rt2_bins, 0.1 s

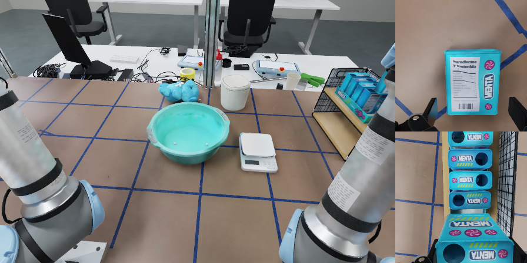R 587 -620 353, 1 1 -100, 14 -99 0, 81. L 434 727 66, 1 0 -100, 76 -65 1, 87. Camera -111 -18 674, 74 5 -67, 7 -100 1

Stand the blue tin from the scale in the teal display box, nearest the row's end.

0 128 128 128 128 128 128 137 128 128 128 128 128 128 0
